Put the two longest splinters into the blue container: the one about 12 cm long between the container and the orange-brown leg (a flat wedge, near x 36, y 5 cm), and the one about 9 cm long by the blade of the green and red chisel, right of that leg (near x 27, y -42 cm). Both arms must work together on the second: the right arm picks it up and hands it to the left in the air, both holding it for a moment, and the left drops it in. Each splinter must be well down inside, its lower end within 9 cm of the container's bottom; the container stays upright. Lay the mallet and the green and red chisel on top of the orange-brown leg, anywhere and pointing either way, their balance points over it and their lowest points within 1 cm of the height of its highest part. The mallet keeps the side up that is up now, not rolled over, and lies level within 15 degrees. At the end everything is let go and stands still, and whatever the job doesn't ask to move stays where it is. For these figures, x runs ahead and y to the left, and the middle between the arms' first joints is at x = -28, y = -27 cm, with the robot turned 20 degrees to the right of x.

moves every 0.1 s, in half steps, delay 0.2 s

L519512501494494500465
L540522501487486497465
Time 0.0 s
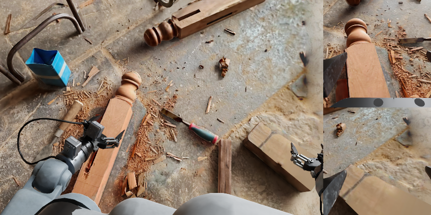C570 R624738303503557582600499496102e598674156 L456740325545557569584500446102e399658195

L563522503484484494472
L570524505484482494490
L572524507482480495500
L574522504479478493500
L575518508479476491500
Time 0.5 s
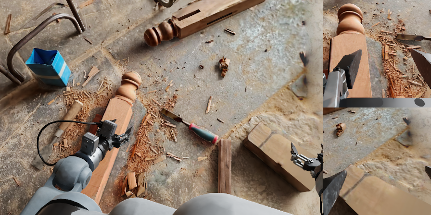C570 R624738303503557582600499496102e598674156 L467749324535567565591491461067e407668196

L573520509477476492500e566568527
L571518509477474492500e568564535
L569518508477474494500
L568518506476474494500
L562518507474474495500e515546583
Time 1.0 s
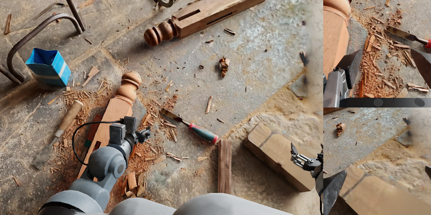C570 R624738303503557582600499496102e598674156 L483755325524579556597480486067e424684202

L557518509476476496500
L560518508476476494500
L559520504473474493500e579542553
L554518508476474494500e583536551
L554520508476474494500
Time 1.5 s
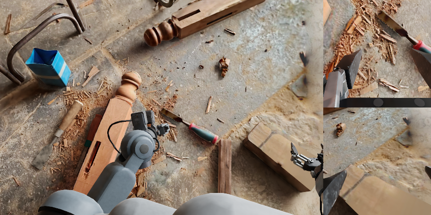C570 R624738303503557582600499496102e598674156 L496761324516590540596476516067e439696216

L555520505474472495500
L554520508474472495500e574518562
L556522507474472495500e535514581
L550524509474474497500
L556524507474474497500
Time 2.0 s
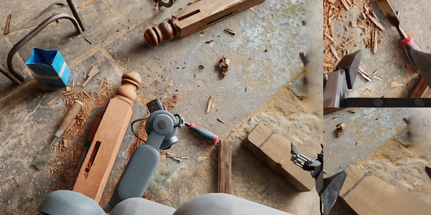C570 R624738303503557582600499496102e598674156 L510765325513597522587478545067e457701230

L562524505474474495500e524502587
L564526505472474495500e504498596
L558528507475476499500
L551530511478478502500e509486593
L557532505479480498500
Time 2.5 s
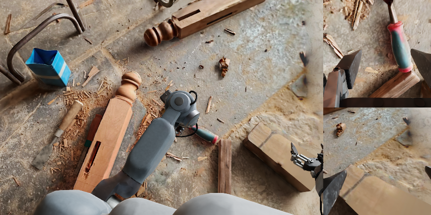C570 R624738303503557582600499496102e598674156 L526771325515599501572488569067e462701251

L549530505481482499500
L536522502485486500500e517488545
L528518503489490499500e499486548
L516520506492492500500
L519520501492494500500
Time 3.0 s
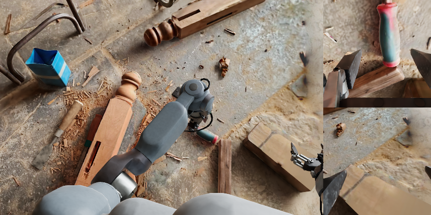C570 R624738303503557582600499496102e598674156 L538777326518598489561498579067e466698265

L519514501494494500500e498490532
L513512503496494499500e487488535
L502514506499498502500
L504514501496498501500
L506508500e491490526
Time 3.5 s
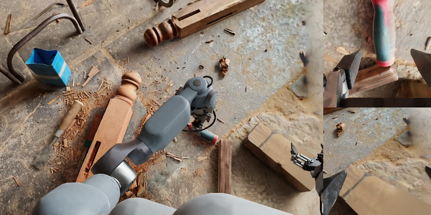C570 R624738303503557582600499496102e598674156 L542780326519597485557501582067e466696273

L504508501496496499500e482488532
L495512505
L496510501
L498504501
hold
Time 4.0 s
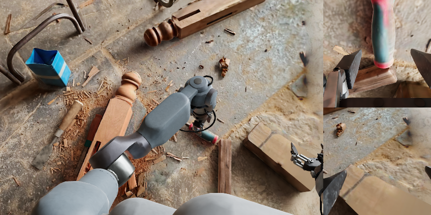C570 R624738303503557582600499496102e598674156 L543782326520596483555503583067e465694277

hold
L500524500
L499542498500498500500
L498536492
L498530494e490490524
L499530498e486486531
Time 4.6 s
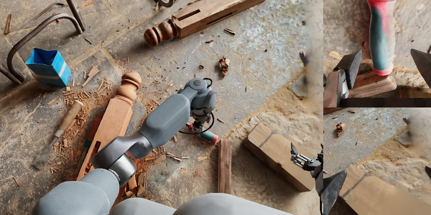C570 R624738303503557582600499496102e598674156 L543788326520597483554503584067e466694277

L487532506
L492524500
L498518499
L502516499e495490520
L500516500e494486524
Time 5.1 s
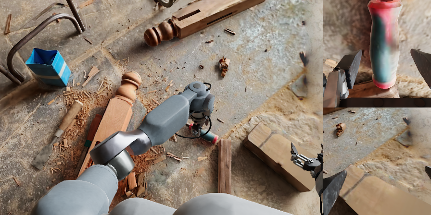C570 R624738303503557582600499496102e598674156 L543794326520597483554503584067e465692281

L491514505
L492512502
L496512501
L500508500500500500460e499492513
L502502499500500500460e497494511
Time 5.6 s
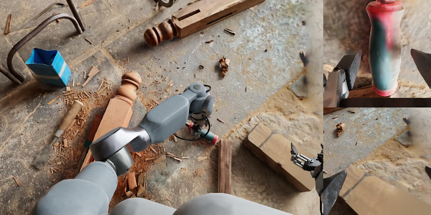C570 R624738303503557582600499496102e598674156 L543797326520597483554503584067e464691284

L495500504501500502460
L495502504501500502462
L497502503500500500465
L497500503500500500465
L498500501500500500465
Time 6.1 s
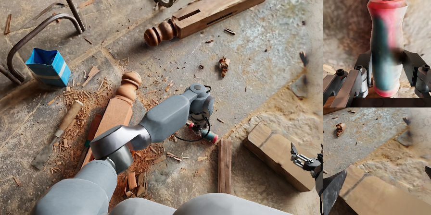C570 R624738303503557582600499496102e598674156 L543797326520596483554503584036e464690285

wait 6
L494480500
L487458499
L476448503500506500490
L467448501501514498490
L452456499501520498490e431482521
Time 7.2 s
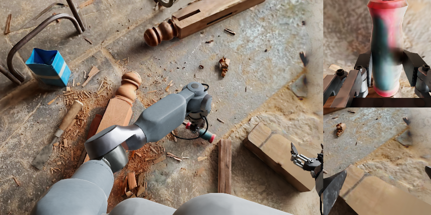C570 R624738303503557582600499496102e598674156 L539792326519597482555505583036e458690285

L447462496501522498490e432476523
L446464499502526499490
L447462496501528498490
L448464494499530498490
L444466493499532498490
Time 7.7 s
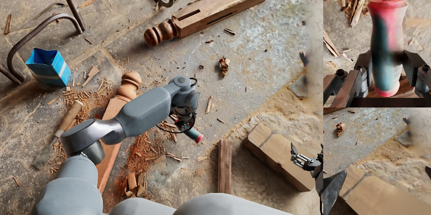C570 R624738303503557582600499496102e598674156 L523783325515597479571504571036e443685289

L446470492501534498490e447468519
L444470493501534498490e446462521
L443470491502538499490
L443470489500540500490
L444472487499540498490
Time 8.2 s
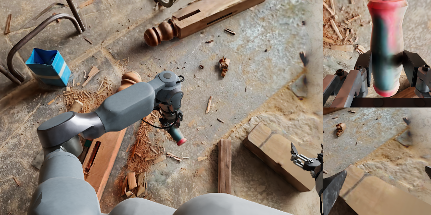C570 R624738303503557582600499496102e598674156 L506777323509596475588504547036e429678292

L442474487499538498490
L441474483502538499490e450454516
L445474480501538498490e452446520
L443476481499538498490
L442478479500536500490
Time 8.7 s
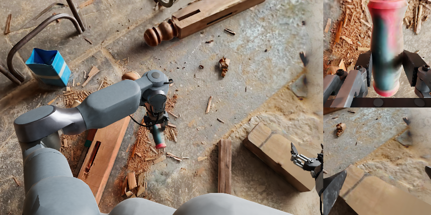C570 R624738303503557582600499496102e598674156 L490771319500596474599504514036e418670294

L444480476500534500490
L443480474499532498490e457444508
L442482473499528498490e455438511
L439480474500528500490
L445484468500526500490
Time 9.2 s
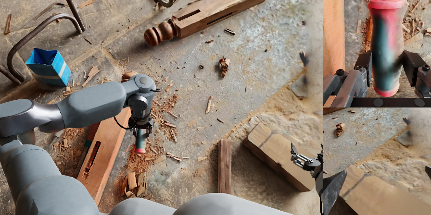C570 R624738303503557582600499496102e598674156 L474767314493596474599504486036e407658294

L447486465500524500490
L445488459499518498490e465424510
L442486464500512500490
L442488462
L448490456
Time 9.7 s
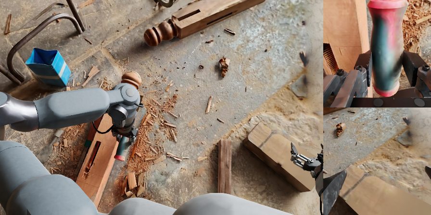C570 R624738303503557582600499496102e598674156 L458764306488596476595504470036e397644293

L447494453e466458474
L450498450e470458475
L450500450
L454502448
L457506443
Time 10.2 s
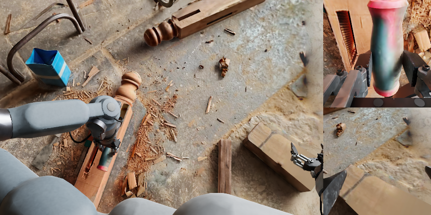C570 R624738303503557582600499496102e598674156 L444763296488597477595504469036e388634287

L466510447
L477508461
L485512469
L489514474
L491516474
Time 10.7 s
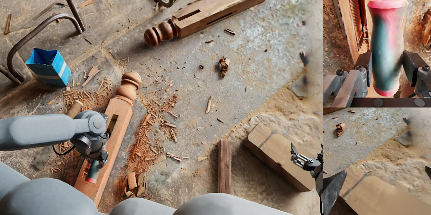C570 R624738303503557582600499496102e598674156 L436765287488597477595504469036e384630281

L492512479
L497512488
L498514494e508500514
L499516498e509502518
L500512500
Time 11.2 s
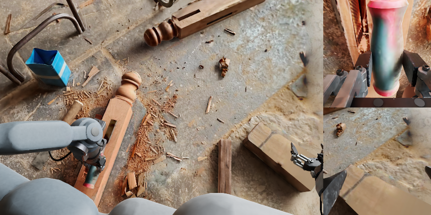C570 R624738303503557582600499496102e598674156 L434769283489596476595504469036e384630281

L501512502
L504512501
L504508499
L501504498
hold
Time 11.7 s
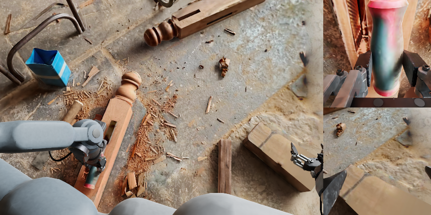C570 R624738303503557582600499496102e598674156 L434771283488596476595504469036e385631283

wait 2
L502502499500500500520
L502500499500500500520
L502500499500500500518
L502500499500500500507
hold
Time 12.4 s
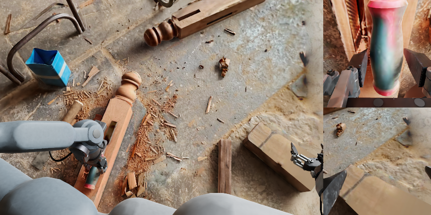C570 R624738303503557582600499496102e598674156 L434771283488596476595504469054e385630283

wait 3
L500476500
L500452500
L515428510
L532416516501498498500
L553436525505498495525
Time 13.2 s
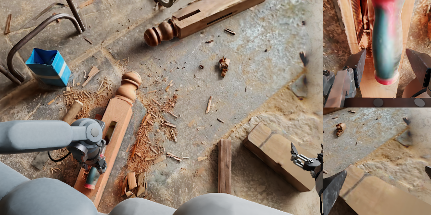C570 R624738303503557582600499496102e598674156 L434763282487596475595504469055e384628281

L564464528505500496525
L572486526503500497519
L574494527505498496506
L571502524505498496500
L571506522505498496500
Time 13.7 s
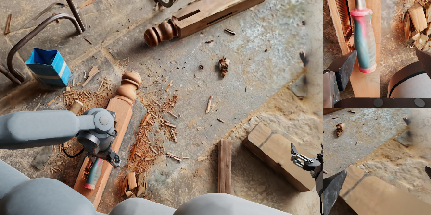C570 R624738303503557582600499496102e598674156 L449755287490597478596503471080e386629285

L568508520
L568510520504496499500
L570512520505496496500
L568514518505496496500
L566514515506496498500
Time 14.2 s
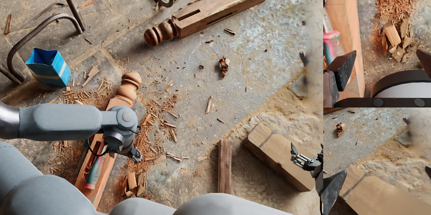C570 R624738303503557582600499496102e598674156 L467757291493598481596501474081e395638294

L568516512506496498500
L569516510505496496500
L567516510505494496500
L567516508503494497500
L568518506503496497500
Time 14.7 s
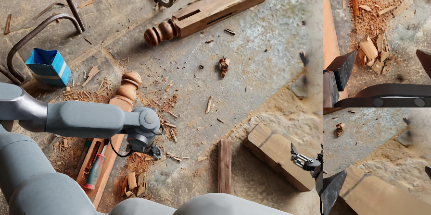C570 R624738303503557582600499496102e598674156 L484760294496599486597500477081e406647301

L568518506506496498500
L568518504506496498500
L569518501505496496500e550542507
L567518502505494496500e549540505
L568518498503494497500
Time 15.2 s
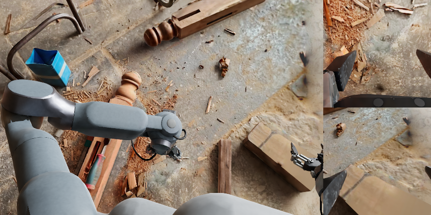C570 R624738303503557582600499496102e598674156 L502764294499599490598499481081e419656306

L568516499506496498500
L568516499506496498500
L569516495503496497500
L567518496504496499500
L565518496504496499500
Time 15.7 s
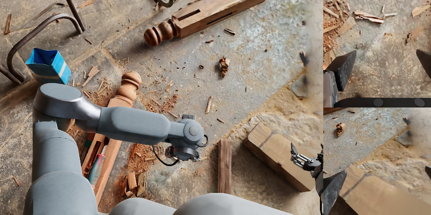C570 R624738303503557582600499496102e598674156 L520768292502600493599496484081e434664307

L567516494504496499500
L565516494504496499500
L568516489504496499500
L566518490504496499500
L567518487
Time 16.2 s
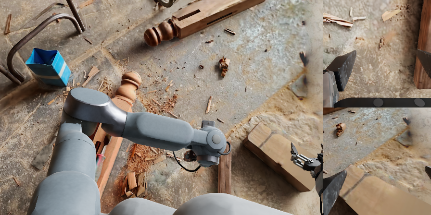C570 R624738303503557582600499496102e598674156 L537771290504600497599496487081e449671307

L565518488504496499500
L561518487
L552516485e556506493
L537514492e543500496
L529512498
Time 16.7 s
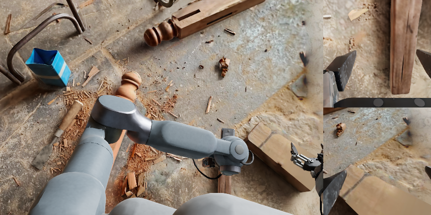C570 R624738303503557582600499496102e598674156 L554775285505600498599495489081e464675304

L524512497
L525512493
L519512493
L513510496
L510510499
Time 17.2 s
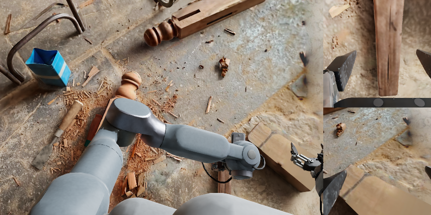C570 R624738303503557582600499496102e598674156 L560777283505600499599495489081e472676302

L510510499
L508510498
L506512498
L504512499
L501510502
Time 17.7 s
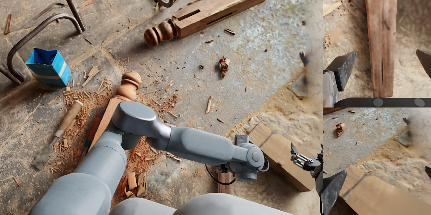C570 R624738303503557582600499496102e598674156 L563779282505600499599495489081e475677300

L499504502
hold
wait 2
L498520501
L496540501
L494554500501498502500
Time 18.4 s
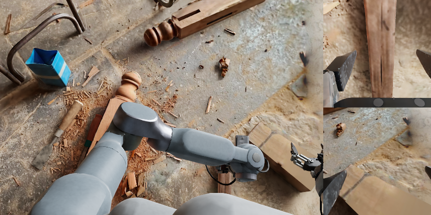C570 R624738303503557582600499496102e598674156 L564781282505600499599495489081e476678299

L494550502501496504500
L496540501
L496532501e502518477
L496526501e500518477
L499522496
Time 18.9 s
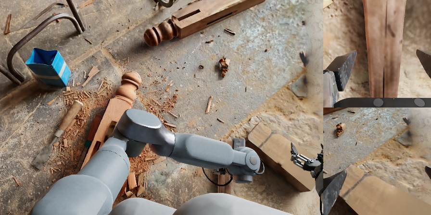C570 R624738303503557582600499496102e598674156 L563792283504600500599496490081e478680295

L502516499
L502514501
L501514502
L500514500
L498512501e498512486
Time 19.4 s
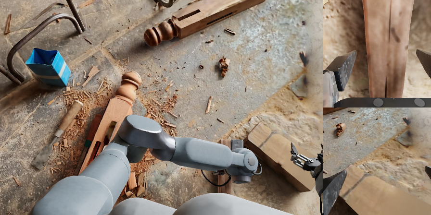C570 R624738303503557582600499496102e598674156 L563796282504600499599496490081e478683292

L500512500e498512484
L501508496498498501460
L502502499500498500460
L502498499500498500460
L500500500500500500460
